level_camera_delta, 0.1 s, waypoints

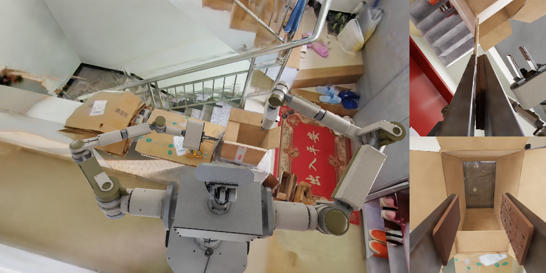R 326 997 611, -1 100 -1, -24 -1 -97, 37. L 83 1056 559, 98 20 -9, 19 -56 81, 0. Camera 1360, 2 88 48, 100 -2 0

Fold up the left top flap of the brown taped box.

R500500500500499499499 L504501499499500500540
